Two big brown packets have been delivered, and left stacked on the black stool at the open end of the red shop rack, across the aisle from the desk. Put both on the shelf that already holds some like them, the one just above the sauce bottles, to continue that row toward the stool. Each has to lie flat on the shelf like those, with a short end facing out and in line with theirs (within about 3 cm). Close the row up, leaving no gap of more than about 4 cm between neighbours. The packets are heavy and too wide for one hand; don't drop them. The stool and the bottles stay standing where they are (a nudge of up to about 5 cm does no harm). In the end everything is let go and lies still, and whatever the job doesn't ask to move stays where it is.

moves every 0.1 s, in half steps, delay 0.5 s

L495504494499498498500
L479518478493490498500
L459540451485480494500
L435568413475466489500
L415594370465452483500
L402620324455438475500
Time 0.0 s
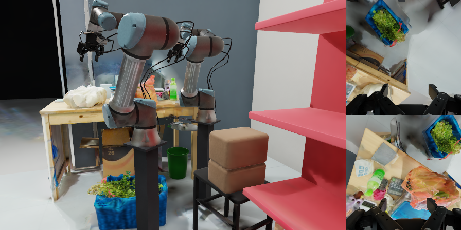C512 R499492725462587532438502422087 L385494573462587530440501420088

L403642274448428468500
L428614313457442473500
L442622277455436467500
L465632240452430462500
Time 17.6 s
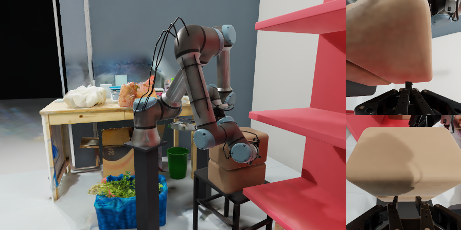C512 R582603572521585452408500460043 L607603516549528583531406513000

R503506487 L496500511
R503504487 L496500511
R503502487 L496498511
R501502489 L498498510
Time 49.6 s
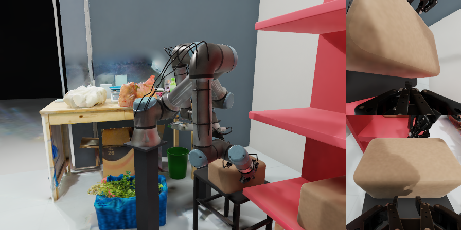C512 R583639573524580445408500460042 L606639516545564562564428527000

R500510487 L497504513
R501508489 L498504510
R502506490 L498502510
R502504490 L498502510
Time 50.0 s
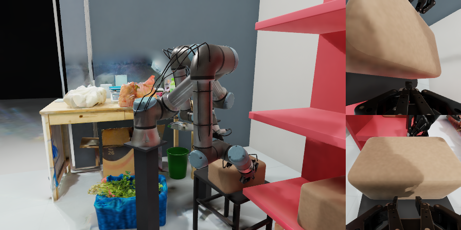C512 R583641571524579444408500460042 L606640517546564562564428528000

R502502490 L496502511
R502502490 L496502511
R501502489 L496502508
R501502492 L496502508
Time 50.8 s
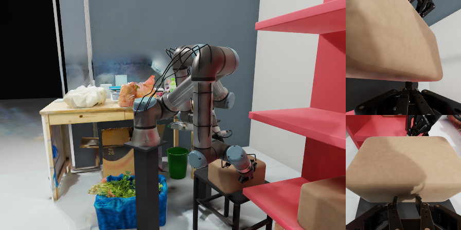C512 R583643569525579444408501460042 L605641520546564562564428528000

R502502490 L498502510
R501502489 L496502511
R501502489 L496502511
R499500490 L496502511
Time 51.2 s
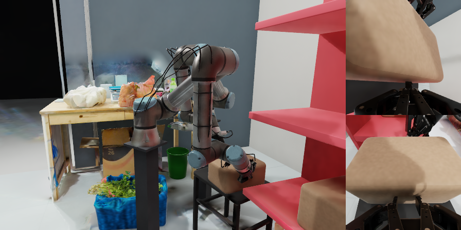C512 R584643568525579444408501460042 L604641520546564562564428528000

R498500491 L495502509
R496500493 L495502509
R498500494 L495502509
R498500494 L495502509
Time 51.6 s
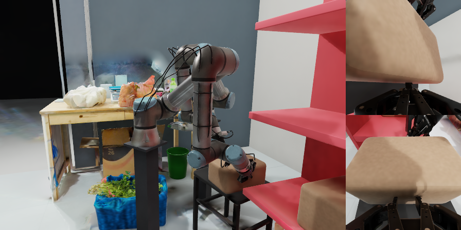C512 R584643567525580445408501460043 L605641521546564562563428528000

R498500494 L496502508
R498500494 L496502508
R498500494 L496502508
R498498494 L496502508
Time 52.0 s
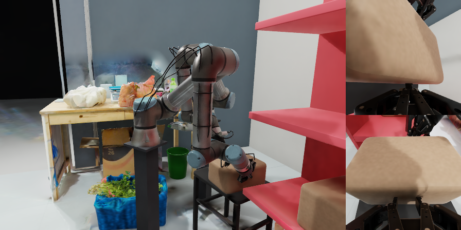C512 R584643567525580445408501460043 L604641521546564561563428528000

R498498494 L496502508
R498498494 L496502508
R498498494 L496502508
R498498494 L496502508
R496498493 L495502509
R496500493 L495502509
R498490491 L495492509
R498480491 L495482509
R498468491 L495470509
R498458491 L495460509
R498458494 L496462511
R498466494 L496470511
R498478494 L498480510
R498486494 L498490510
R499492493 L496494508
R499494493 L496498508
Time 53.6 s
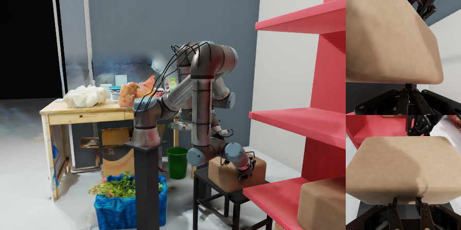C512 R584640567525580445408501460043 L604637521546564561563428528000

R499496493 L496498508
R499496493 L496498508
R498496494 L496500508
R498498494 L496500508
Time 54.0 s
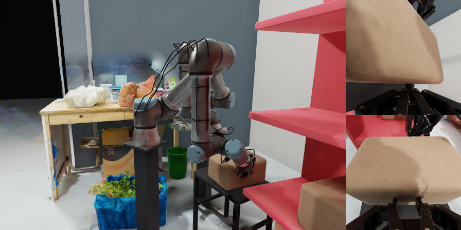C512 R584637567525580445408501460043 L604635521546564561563428528000

R498498494 L496500508
R498498494 L496500508
R499498493 L496500508
R501498494 L496500508
R501498494 L496500508
R501498494 L496500508
R499486490 L497488505
R501474486 L498478501
R503464482 L500466497
R503456479 L501460494
R505462481 L500466497
R503460479 L499464496
R503460479 L501462494
R502456477 L501460494
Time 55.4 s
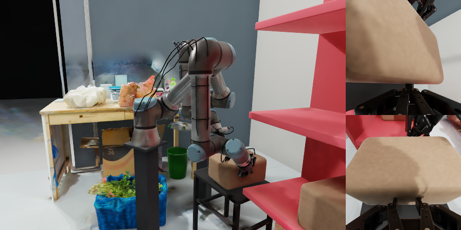C512 R584636566524580445408501460043 L604634521546564562563428528000

R504452476 L501456492
R503460479 L501464494
R505460478 L502464493
R506460476496500501500 L504464492
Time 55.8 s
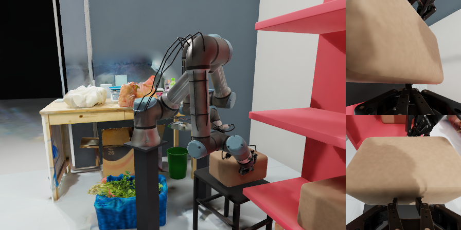C512 R585631565525580445408501460043 L605629519546564562563428528000

R507458474 L504462489
R508454472 L505458488
R507462474 L502466490
R511464470 L507468486
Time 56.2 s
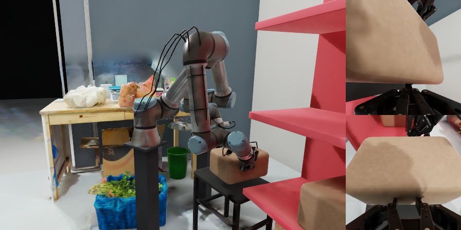C512 R586626563525580445408501460043 L606624518546564562563428528000

R514466467494500499500 L510472484
R519466463 L513472478
R521466459494502499500 L516472476501502502500
R519472463 L513478481
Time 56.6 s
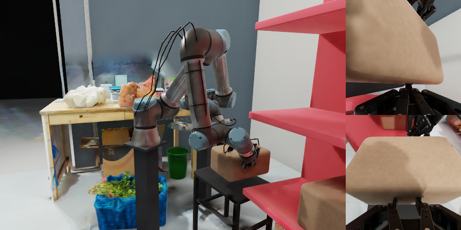C512 R587622561524580445408501461043 L606620516546564562563428528000

R520478462 L515484480
R524482460494502499500 L518490477
R527486457493502498500 L519492473501504502500
R528486453493502498500 L523494471
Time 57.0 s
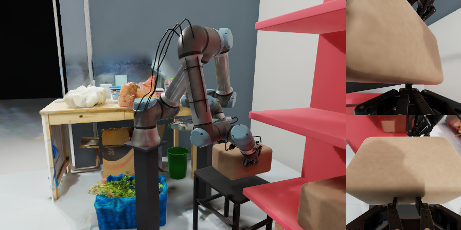C512 R588618559524579444408501461043 L608616513546564562563428528000

R525488458493502498500 L519496476
R525490458494502499500 L519500476
R527494457494502499500 L521502475503502500500
R528496456494502499500 L521504472
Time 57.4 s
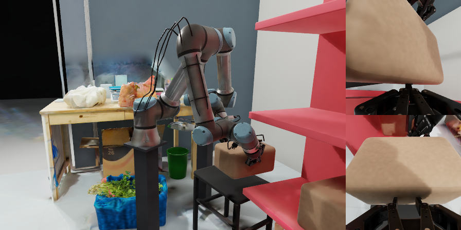C512 R591617556524579444408501462043 L610614509547564561564428527000

R531496453493504498500 L523504471503504500500
R525496458493502498500 L519504476
R527496457493502498500 L519504476
R527496457492502499500 L521504475
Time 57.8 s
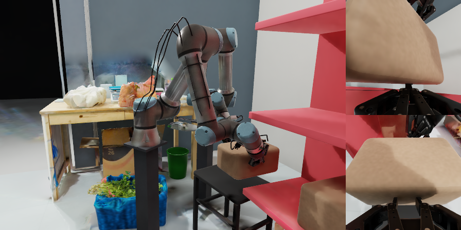C512 R594616552524578442407501463043 L613614506547564560564428527000

R530496454493504501500 L524504472503504500500
R531496453493504501500 L525504471
R526496460494502499500 L522504476
R528496459494502499500 L522502476
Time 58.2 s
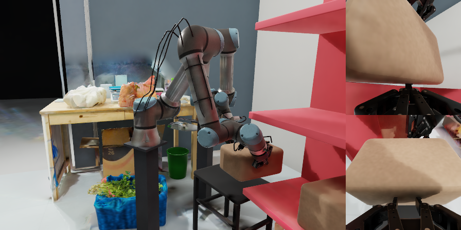C512 R598616548524577441407501464043 L616614502548564560564428526000

R527496457493502498500 L522502476503504500500
R530496454493504498500 L524504472
R531498453492504499500 L525504471
R525496458493502498500 L522504476
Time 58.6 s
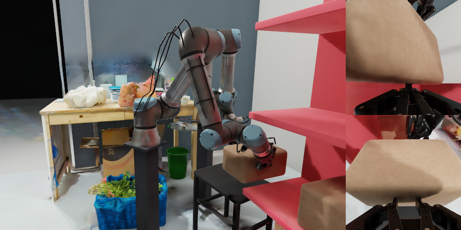C512 R601616544523576440406501465043 L619614498549564559564428525000

R527496457492502499500 L522504476503504500500
R527496457493502498500 L522504476
R530496454492504499500 L524504472
R533496452492504499500 L525504471502504499500
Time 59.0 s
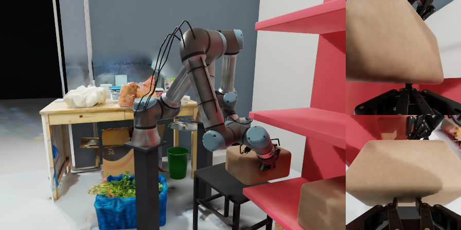C512 R605617541523576439406501466043 L622615494550564558565428524000

R527496457494504499500 L520502478
R527494457494502499500 L522502476
R528494456494502499500 L522502474503504500500
R530494454493502498500 L524504472
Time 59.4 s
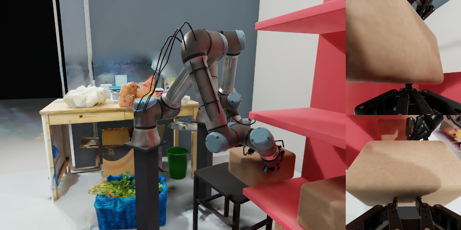C512 R608617537523574437406501467043 L624615490551564558565427523000

R533494452492504499500 L525504471
R527494457493504498500 L520504478
R528494456492504499500 L522504476503504500500
R528494456493502498500 L522504476
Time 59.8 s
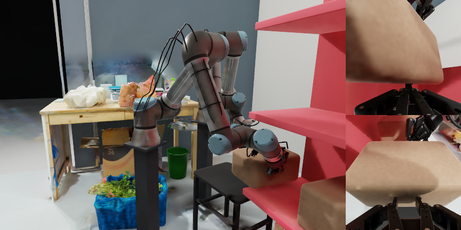C512 R611617534522574436405501469043 L627615486552564557565427522000

R530496454492502499500 L524504472
R533496452492502499500 L527504470500504500500
R527494457494502499500 L522504476
R528494456493504498500 L522504476
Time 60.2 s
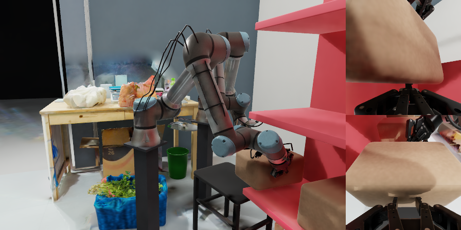C512 R615617530521573435405501470043 L630615482553564556565427521000

R528494456493504498500 L524504475502502499500
R531494453493504498500 L524504472502504499500
R533494452492504499500 L525504471
R527494457493502498500 L522502476
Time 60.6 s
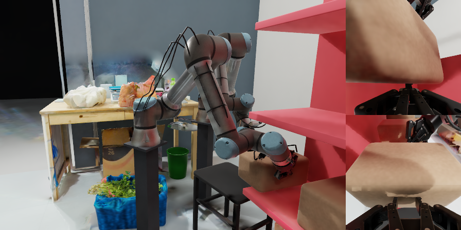C512 R618618526521572433404500471043 L633616478554564555565427520000

R522500461493502498500 L517508480
R516504466493502498500 L513514481
R511512473494502499500 L508520488
R506516479494500499500 L506526492
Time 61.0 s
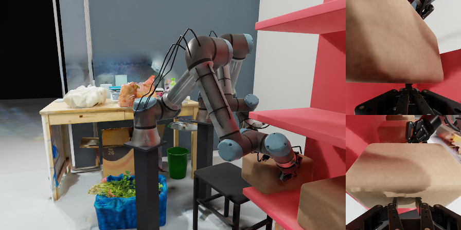C512 R622618522520571432404501472043 L636616475555564554565427520000

R501518486 L503528495
R499520490 L503528495
R497518500496500501540 L498520486
R493518511497500500540 L494510477500502500500
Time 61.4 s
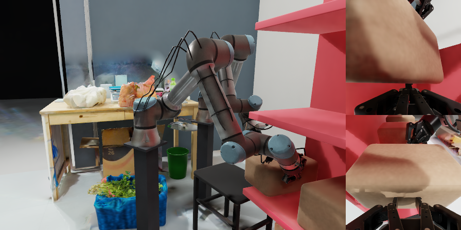C512 R624619519520570431404501473043 L638617471555564554565427519000

R493514514497500500540 L492504478
R495522512500500500540 L482498476
R496532511503500500535 L474496475499502498500
R498540504504500502521 L465494477
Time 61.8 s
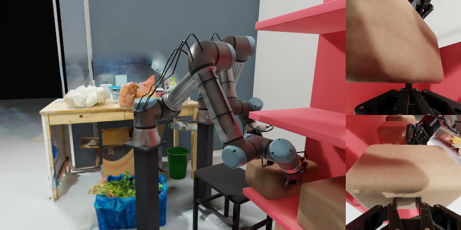C512 R624622519520569430404500473043 L638620470555563554566427519000

R498534501504500502507 L470494483
R499536498504500502505 L467494483499502498500
R499538496 L466494481
R500544497504500502500 L462492480
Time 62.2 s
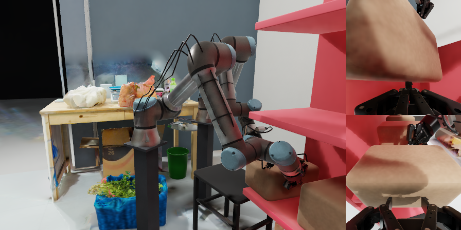C512 R624624520520568430404500473080 L637621468556563554566427518000

R500536497 L469494482
R500538497 L467494483499502498500
R499540496504502502500 L466494481
R499544496 L463492481
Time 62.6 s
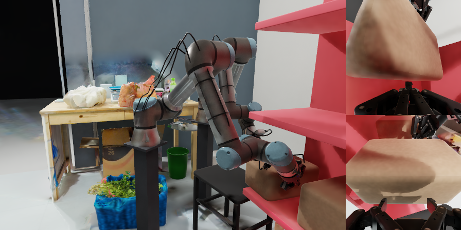C512 R624628520520570431404500473087 L633621466556563553565427518000

R499536496 L469492484
R502522490503500500500 L468492480499502496500
R503506485 L466494478
R506494479 L465494474
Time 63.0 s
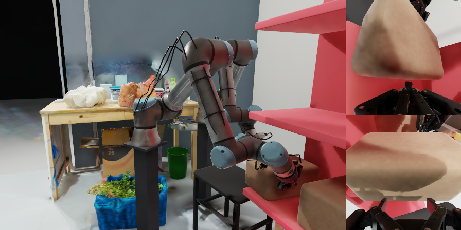C512 R624633520519571432404500473087 L629620464557563553565426518000

R506490479 L468494474
R505488478 L467492473497502497500
R506486476 L466492471
R507484474 L464492470499502496500
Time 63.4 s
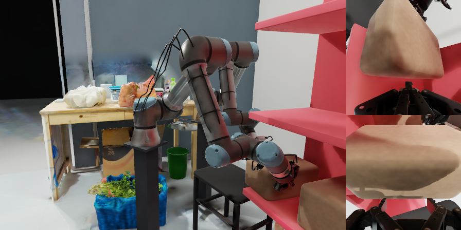C512 R624637519519572433404500473087 L625620462558563552565426518000

R506484476 L470492473
R507484474 L469492472498502494500
R507486474500498500500 L470490470499504493500
R505486472 L467488467498504491500
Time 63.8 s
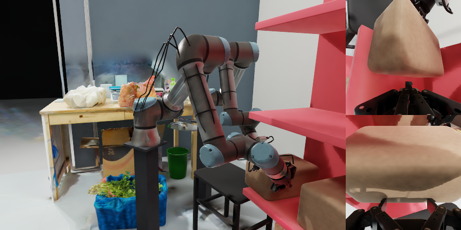C512 R624636517519572433404500473087 L621619459559563551564425518000

R505488475 L472488469498504491500
R505490475 L472488469498504491500
R505492475 L470486467498504491500
R505492475 L469486466498504491500
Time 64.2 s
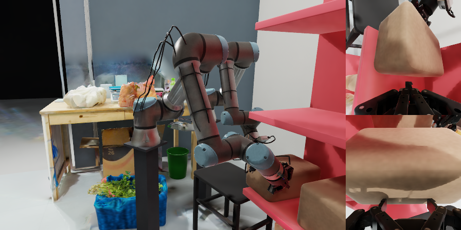C512 R625634515519572434404500473087 L617618456560562551563424518000

R505494478500498500500 L473488468498502491500
R505494478 L472488469498502491500
R506494476 L472486469499502490500
R505494475 L470486467499504490500
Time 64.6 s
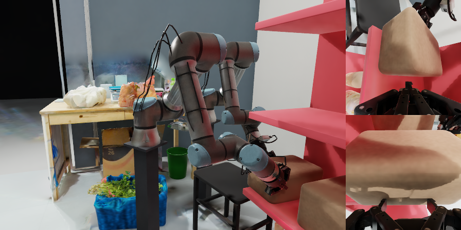C512 R626633512520572434404500472087 L613617452563560549560422518000

R504496476 L473486471501504492500
R505494475497498500500 L472486469499504490500
R507494474 L470486470501504489500
R505494472 L466486469500504487500
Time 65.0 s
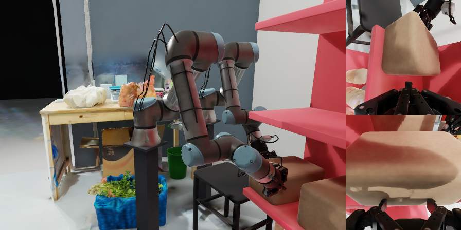C512 R627632509520573434404500471087 L610616448566558548558420518000

R507494474 L470488473501502489500
R505494472497498500500 L467488476501502486500
R506494469 L464486475501502486500
R507492468496496498500 L462486477502504483500
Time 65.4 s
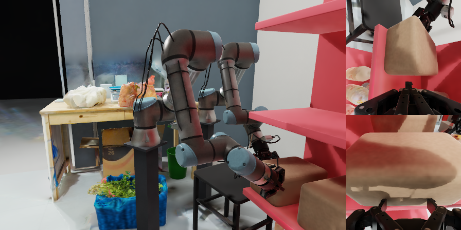C512 R627631507520572434404500471087 L607615445568556547555418517000

R507492471 L465486477501504486500
R507492468496498498500 L464486478502504483540
R507492468493498498500 L462486480502504483540
R507492465493498498500 L459486479502506483540
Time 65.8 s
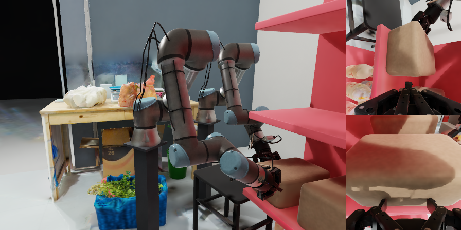C512 R628631504521572434405500470087 L603614442572552547551415516000

R507494468493498498500 L463488481502506483540
R509492467490498498500 L462486482502508483540
R509492467489500496500 L460486484502508483540
R509492467487500497500 L459486485502510483540
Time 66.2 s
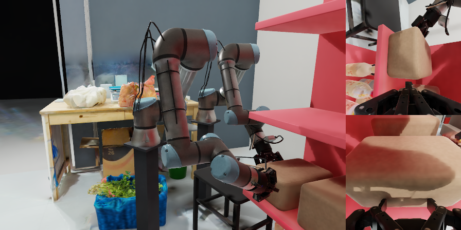C512 R629630500522571433405500469087 L598612439576547546545412515000

R509492467489500496500 L461488488500510484540
R508492470489500496500 L464488488500510484540
R510492471489500496500 L465488490501510486529
R508494472489500496500 L467490488501508486514
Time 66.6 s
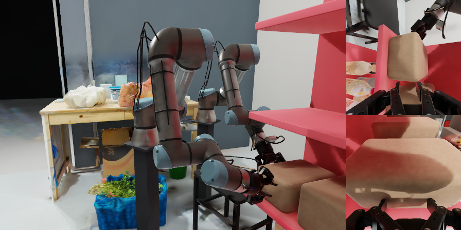C512 R630629497524568431405500468087 L594611437580541544540409513040

R508494475489500496500 L468490490503508487508
R506494476489500496500 L471490490501508489500
R506494479489500496500 L474492491501508489500
R504500486493500498500 L478492492499506493500
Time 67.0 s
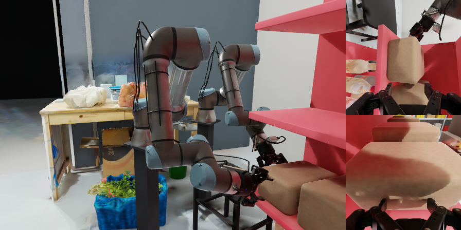C512 R631628493524565428405500468087 L589610436584536541534407511080

R501506494 L482494494501504494500
R500512503 L485496494
R498514507 L488496495
R496514508 L489498493
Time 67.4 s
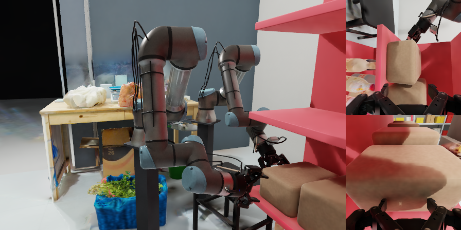C512 R632627490525561425405500468087 L585609435587531539530405510087

R496514508 L491498495
R496514508 L492498494
R498512507 L492498494
R497512505 L493498495
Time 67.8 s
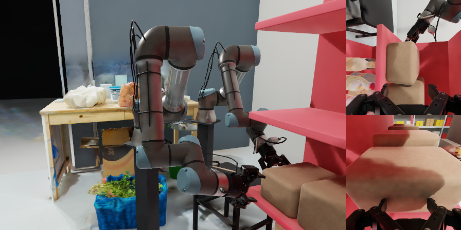C512 R632627489526559424405500468087 L583609435588529537528404509087

R497510505 L493498495
R497510505 L493498495
R497510505 L495498494
R497510505 L495498494
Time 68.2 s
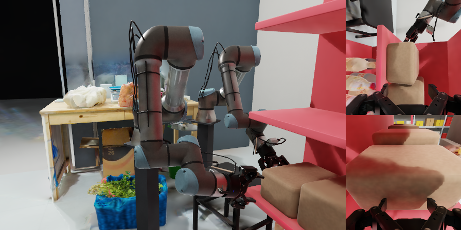C512 R632629490526559424405500468087 L582609434588529537528404509087

R497510505 L495498494
R497510505 L495496494
R497510505 L493496495
R497510505 L493496495
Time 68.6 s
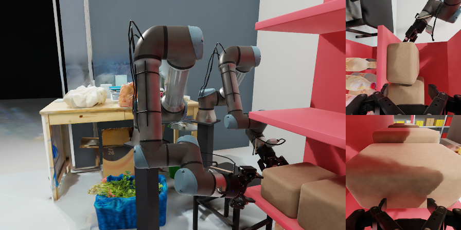C512 R632630491526559424405500468087 L582609434588529537528404509087

R497510505 L493498495
R497508505 L496498495
R498506504 L496498495
R497506503 L497498497
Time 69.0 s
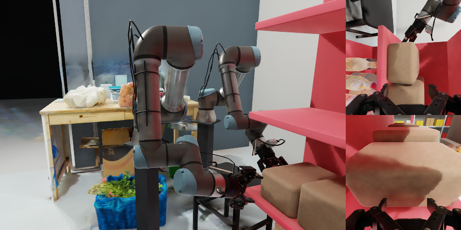C512 R632631491526559424405500468087 L581609434588529537528404509087

R498504501 L497498497
R498504501 L499498496
hold
hold
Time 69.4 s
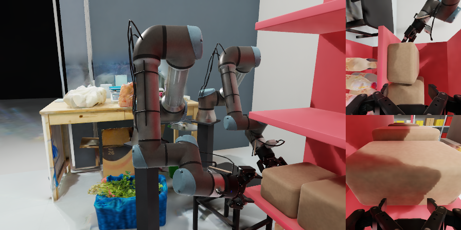C512 R632631492526559424405500468087 L580608434588529537528404509087

R493496514
R482484547
R466468591
R454452627
R451446647
R458452634
